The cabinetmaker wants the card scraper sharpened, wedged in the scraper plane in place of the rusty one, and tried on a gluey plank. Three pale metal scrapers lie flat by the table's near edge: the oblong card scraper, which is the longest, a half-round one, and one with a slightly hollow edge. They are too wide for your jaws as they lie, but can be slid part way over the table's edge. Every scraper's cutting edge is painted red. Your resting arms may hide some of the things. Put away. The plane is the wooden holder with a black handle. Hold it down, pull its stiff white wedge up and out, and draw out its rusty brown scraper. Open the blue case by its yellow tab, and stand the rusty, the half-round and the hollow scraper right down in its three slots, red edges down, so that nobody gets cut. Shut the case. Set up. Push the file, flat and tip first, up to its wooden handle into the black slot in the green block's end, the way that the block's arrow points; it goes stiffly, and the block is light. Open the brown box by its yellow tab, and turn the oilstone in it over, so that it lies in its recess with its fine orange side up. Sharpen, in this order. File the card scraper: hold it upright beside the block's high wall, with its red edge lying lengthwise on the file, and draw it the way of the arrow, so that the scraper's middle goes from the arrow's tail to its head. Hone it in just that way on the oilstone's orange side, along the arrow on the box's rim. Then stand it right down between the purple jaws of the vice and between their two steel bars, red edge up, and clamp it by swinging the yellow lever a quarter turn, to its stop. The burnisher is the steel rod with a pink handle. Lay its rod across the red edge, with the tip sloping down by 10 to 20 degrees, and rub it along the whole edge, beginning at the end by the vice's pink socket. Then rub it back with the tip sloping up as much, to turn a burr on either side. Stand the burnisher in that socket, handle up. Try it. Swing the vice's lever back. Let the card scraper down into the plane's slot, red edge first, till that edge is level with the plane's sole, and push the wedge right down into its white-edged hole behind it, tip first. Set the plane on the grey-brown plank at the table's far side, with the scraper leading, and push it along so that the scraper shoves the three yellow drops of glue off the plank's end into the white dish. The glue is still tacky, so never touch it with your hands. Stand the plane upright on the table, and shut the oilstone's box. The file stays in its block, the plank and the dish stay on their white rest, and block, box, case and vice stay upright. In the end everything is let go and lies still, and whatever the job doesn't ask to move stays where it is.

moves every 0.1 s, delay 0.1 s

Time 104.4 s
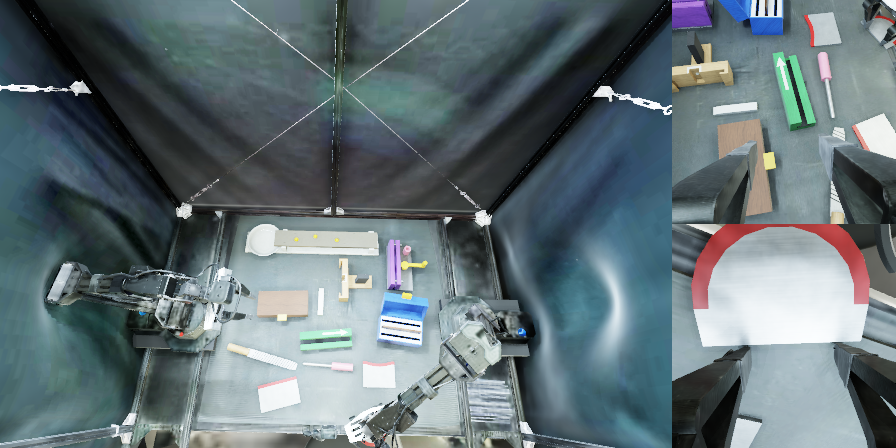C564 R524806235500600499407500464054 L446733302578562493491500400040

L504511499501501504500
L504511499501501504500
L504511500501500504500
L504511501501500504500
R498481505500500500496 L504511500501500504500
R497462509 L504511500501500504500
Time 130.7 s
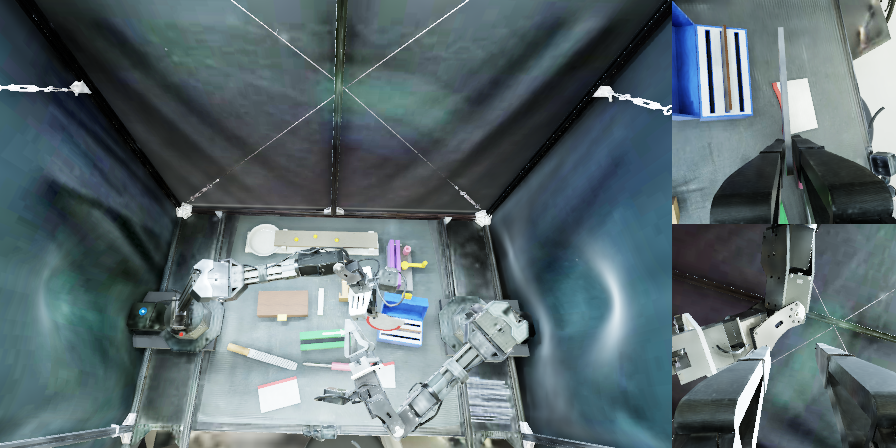C564 R507697290458508590471404495029 L529744300552577462483465408003

R518477513484496503500 L529510493514496491498
R517486513482496502500 L534519494516495490498
R513489511485497502500 L529519496513496492498
R511492510487497503500 L523527497510498493498
R510495511487497503500 L520533500509498494497
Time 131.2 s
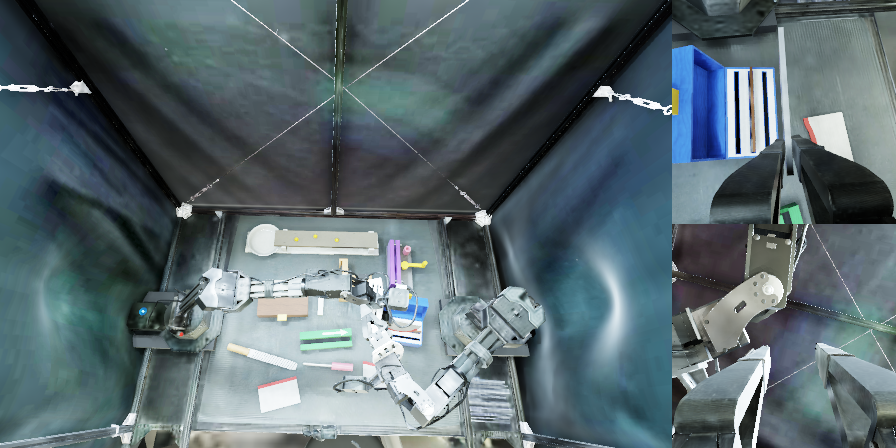C564 R514690295454527584473405515029 L540748295562575478484485402004

R511497511485497503500 L519545502509497495498
R507498509490498502500 L513537502506498497498
R507501508489498501500 L509538498506500497498
R508503508487498501500 L507542498506500496497
R510503509486498502500 L507545499507501496497
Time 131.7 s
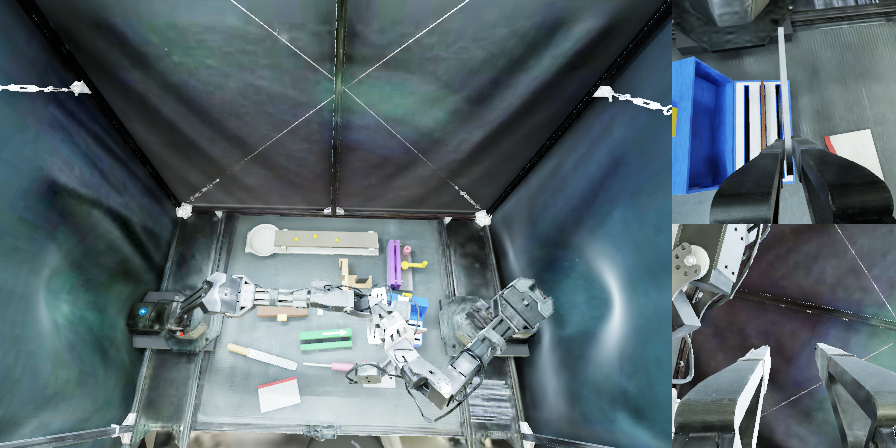C564 R519689298450541577475409532029 L545760295568572486486494401004

R512504507483497503500 L504542499505501498497
R515505505480496503500 L502538501504501499497
R518505502479496503500 L501526503
R519505500478496503500 L501517503
R519505496478495503500 L501510502
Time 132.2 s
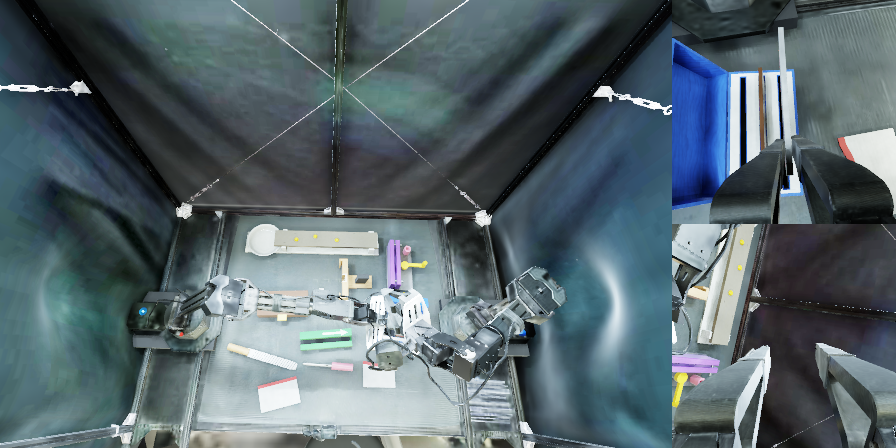C564 R526690301446558561477420556029 L547773294570570488485498401004

R519504494478495503500 L501509502
R520503492478495503500 L501510502
R521502490478495504500 L500509502
R521501487479495504500 L500509502
R522501485479494503500 L501508502
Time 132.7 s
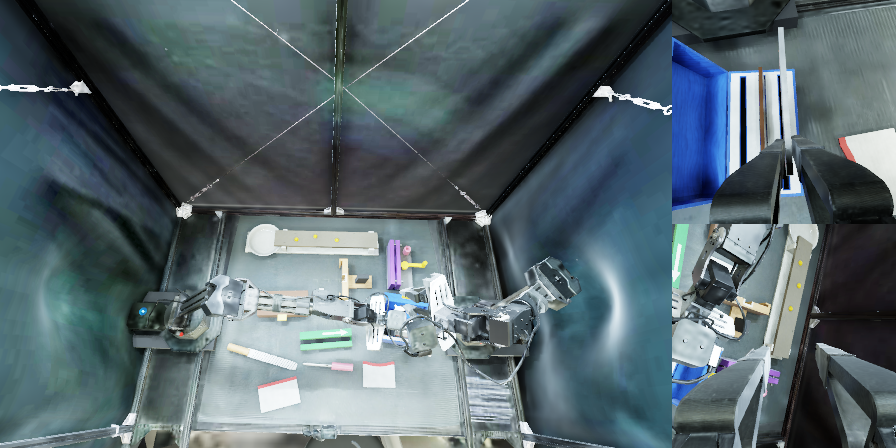C564 R537690299439571535478442578029 L547773294570570488485498401004

R523503483479493503500 L501507502
R523504482478493503500 L501507502
R522512481479493503500 L501507502
R521519481480492504500 L501507502
R516531482483492504500 L501508502
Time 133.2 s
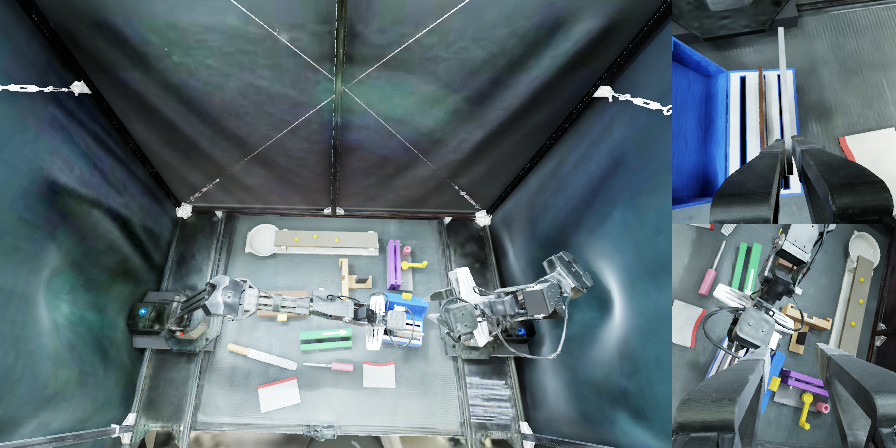C564 R550691294432573505473468591029 L547773294570570488485499401004

R511538484486493504500 L501507501
R505538486490494503500 L500505501
R502540487492495502500 L500503501
R501543488493496502500 L500503500
R501545489493497502500 L500503501
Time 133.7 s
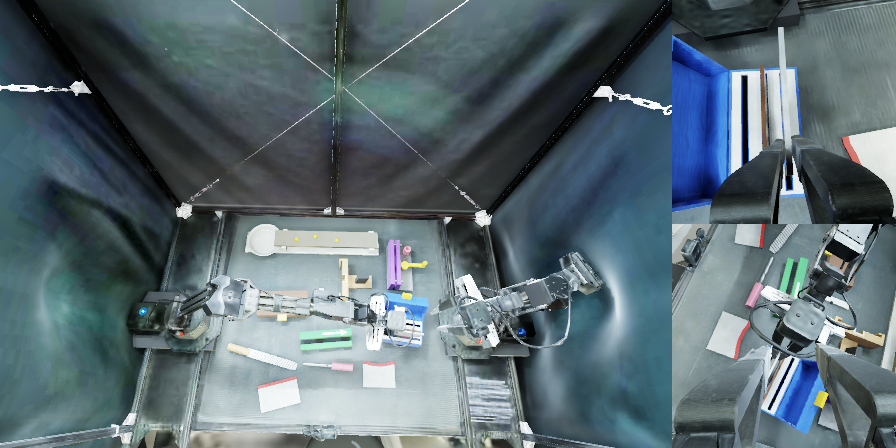C564 R556704290427567487467483593029 L547774294570570489485500401004

R499533491495498501500 L500503500
R499534492494499501500 L500503500
R500539492493499501500 L500503500
R501543492493499501500 L500503500
R499533493495499500500 L500503501
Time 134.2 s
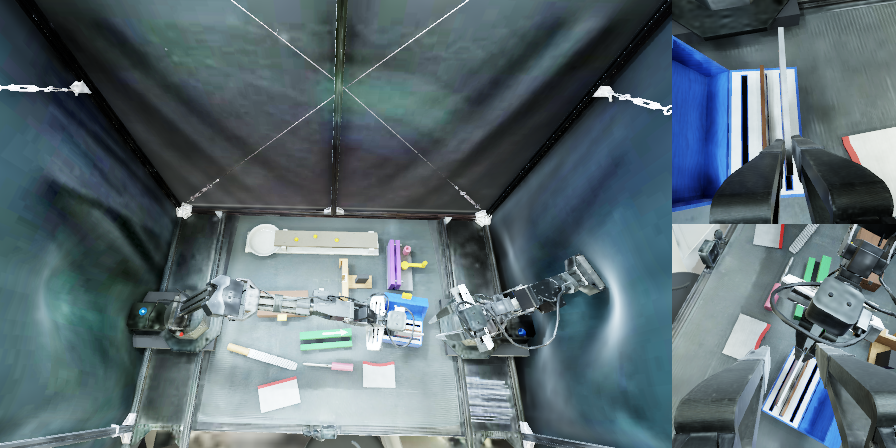C564 R559719287424562479466490594029 L547774294570570489485500401004

R499528493496499500500 L500503501
R498526495496500500500
R498525495496500500500
R498522496496500500500
R498518495497500499500
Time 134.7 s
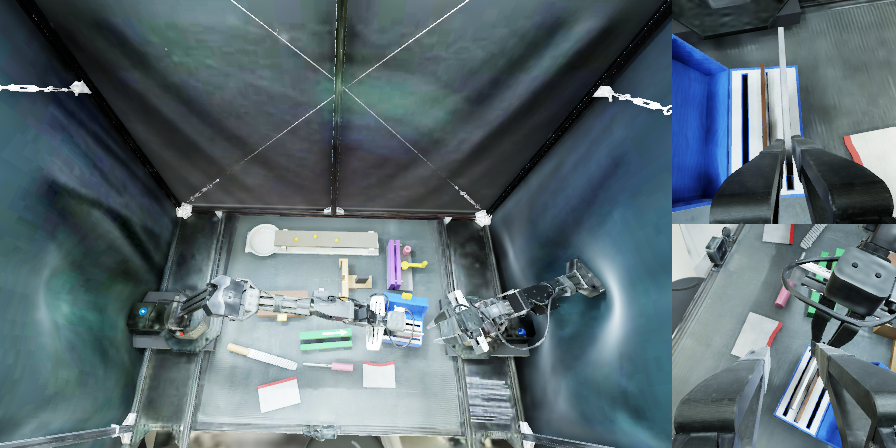C564 R561730286423558475466495594029 L547775294570570489485500401004

R497516496
R497514495498499499500
R497513495
R497513496
R497513497498500499500
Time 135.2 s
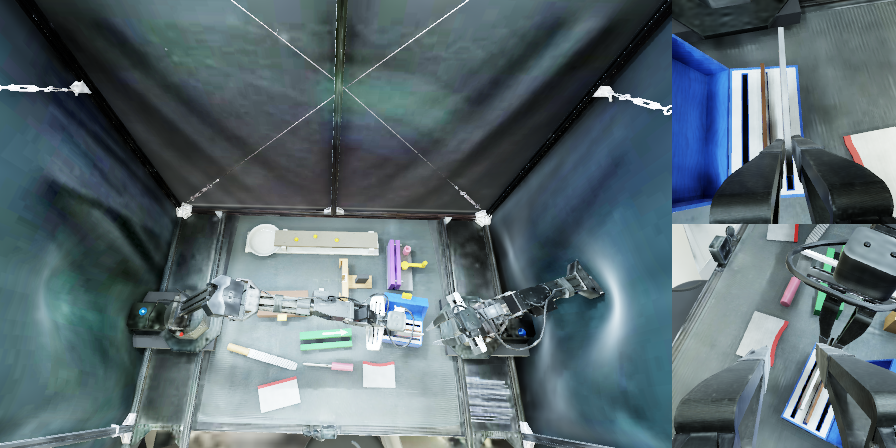C564 R561734286422557474467498594029 L547775294570570489485500401004

R497509496
R496507497
R496505497
R496505497
R496505497
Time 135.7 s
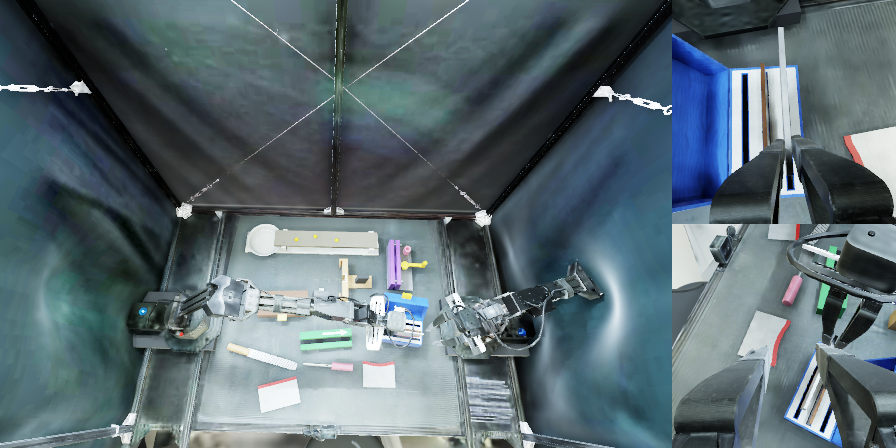C564 R561736286422556473467500594029 L547775294570570489485500401004

R496504497
R496504497
R496504497
R496504497
R496504497
